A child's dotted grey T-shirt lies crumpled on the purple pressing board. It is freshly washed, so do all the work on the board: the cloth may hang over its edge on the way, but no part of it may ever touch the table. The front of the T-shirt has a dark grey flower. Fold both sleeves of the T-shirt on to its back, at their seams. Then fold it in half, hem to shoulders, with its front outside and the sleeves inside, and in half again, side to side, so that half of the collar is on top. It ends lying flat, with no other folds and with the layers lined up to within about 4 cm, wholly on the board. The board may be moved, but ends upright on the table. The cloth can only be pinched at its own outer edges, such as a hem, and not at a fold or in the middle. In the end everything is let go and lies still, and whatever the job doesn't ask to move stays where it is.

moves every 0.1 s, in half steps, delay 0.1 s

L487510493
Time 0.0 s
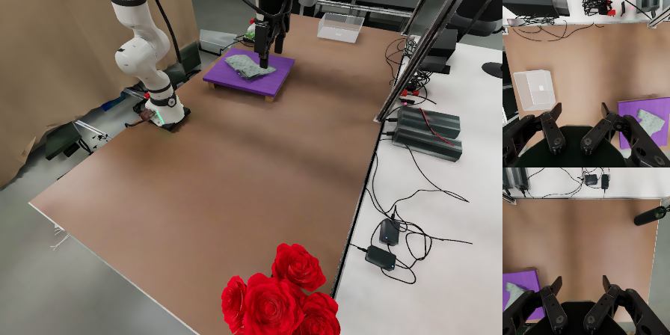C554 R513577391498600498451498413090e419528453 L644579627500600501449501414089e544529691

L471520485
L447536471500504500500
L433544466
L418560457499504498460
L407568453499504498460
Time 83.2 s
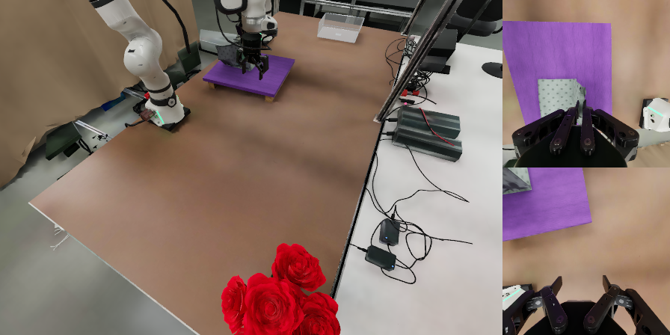C554 R500635470500600500583500445090e390521468 L487637564491598483454481413012e506528689

L528478552477500510490
L537490567474500512490
L546504581471500515490
L538526574471500515490
L536532566471502515490
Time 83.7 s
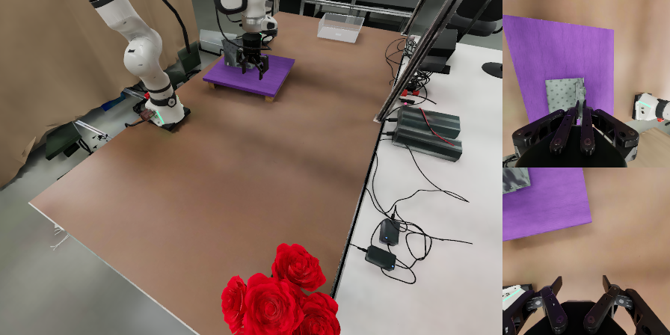C554 R500635470500600500583500445090e390521468 L496637580482592465457461418012e494529711

L536548559470500513490
L531550552468500515490
L526562543467500516490
L523568536465500517490
L521580524461500518490
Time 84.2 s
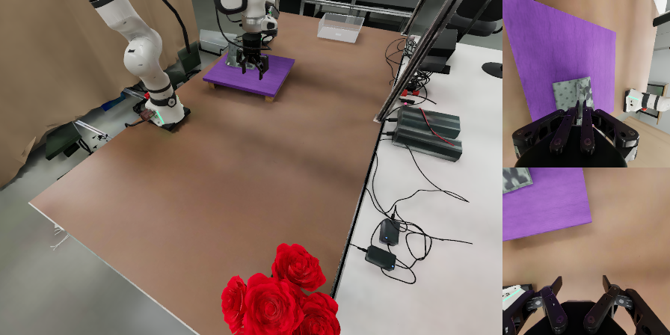C554 R500635470500600500583500445090e390521468 L503650594471579446464438430012e502528716

L520592522455498520490e539486384
L519578508458498518490e554488377
L518564496461496512490e571492376
L517538492474494505533e554496417
L510512490487496500533e526500465
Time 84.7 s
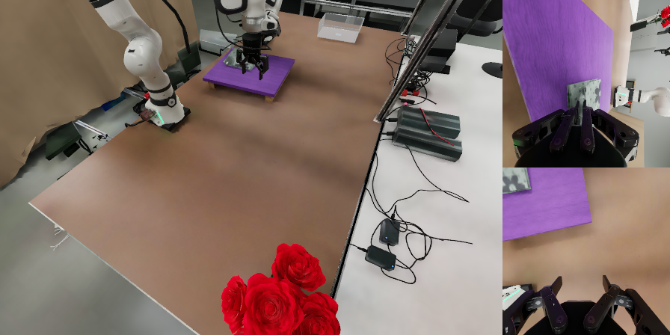C554 R500635470500600500583500445090e390521468 L505665599461561431472421446012e509525699

L501492492498500497532
L498490494499500498523
L502496496500498500514
L503496498500498500505
L503496495
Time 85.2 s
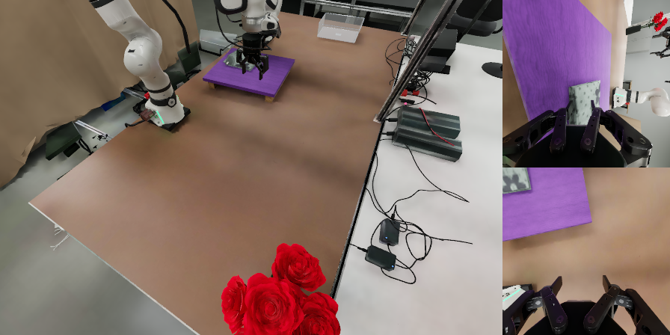C554 R500635470500600500583500445090e390521468 L506667598462557428473418449045e512525694

L502496496
hold
hold
hold
hold
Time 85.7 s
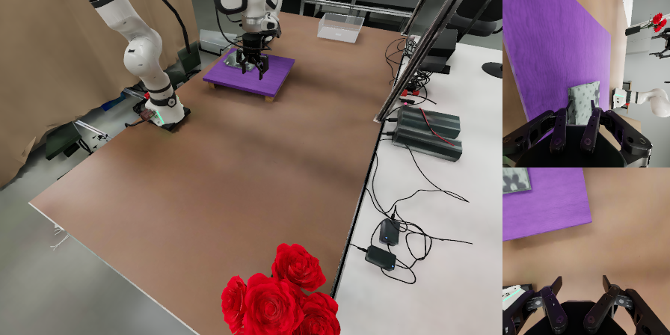C554 R500635470500600500583500445090e390521468 L506667597462557427473418449045e512525694

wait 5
L506488508508500497500
L514476515514500492500
L522452521525502486540
L524442524533502484540
L531430511542500480540
L532426503550500476532e469526597
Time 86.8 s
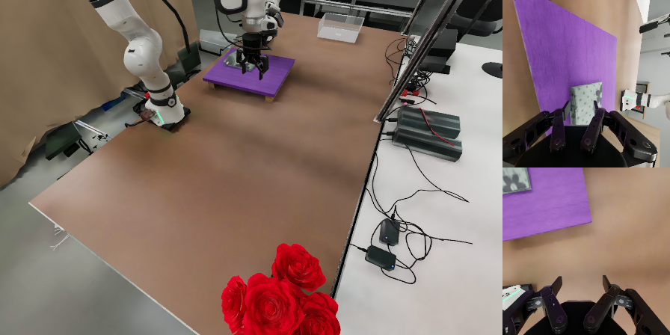C554 R500635470500600500583500445090e390521468 L510659601468571437466429438057e502527713

L538416493556500471523e441534571
L545400490563498464514e420538544
L550410496562496462505e420534517
L556424504560494460500e430524491
L554450511544492468500e452516484
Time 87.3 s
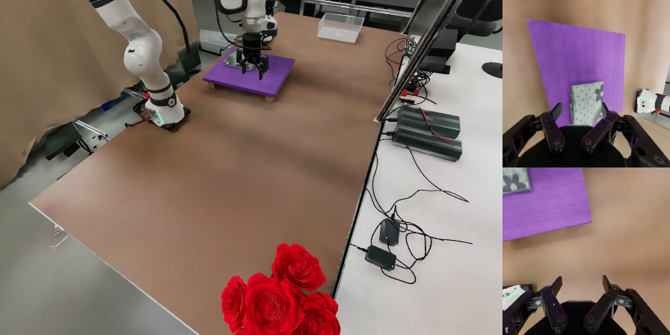C554 R500635470500600500583500445090e390521468 L513643598477590463456456422089e493532724

L539474510526492482500e475508487
L513498507508498497500
L501510504
L503504500
hold
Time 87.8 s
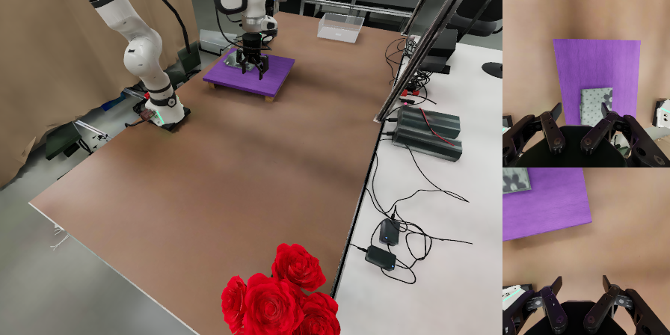C554 R500635470500600500583500445090e390521468 L518638599488596476455474415089e488534723

hold
hold
hold
hold
hold
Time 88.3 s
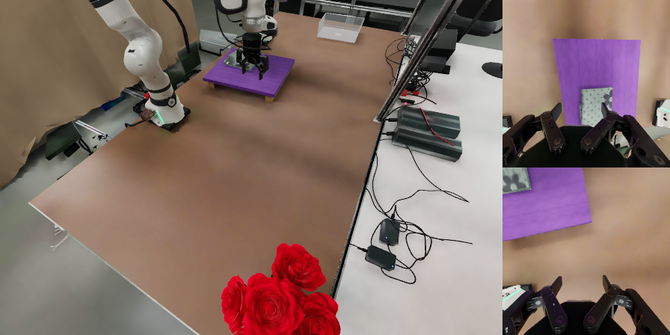C554 R500635470500600500583500445090e390521468 L518638599488596477455474415089e488534723

hold
hold
hold
hold
hold
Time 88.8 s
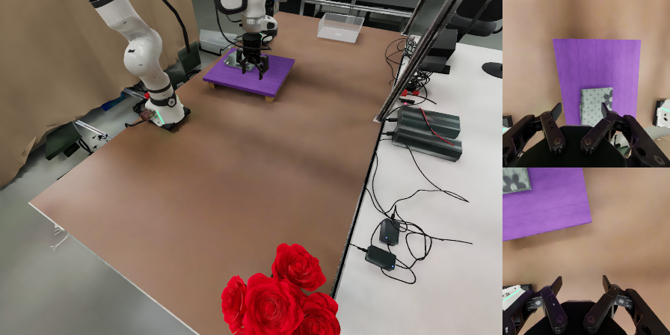C554 R500635470500600500583500445090e390521468 L518638599488596477455474415089e488534723

hold
hold
hold
hold
hold
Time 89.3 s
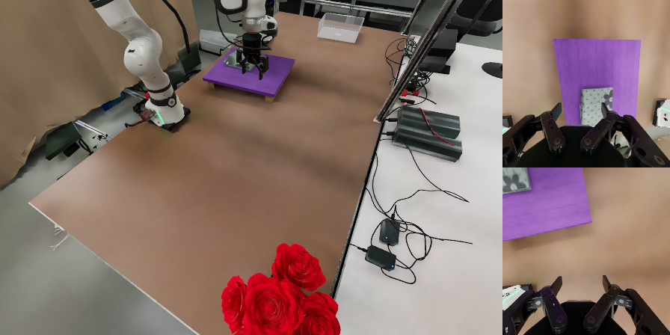C554 R500635470500600500583500445090e390521468 L518638599488596477455474415089e488534722

done
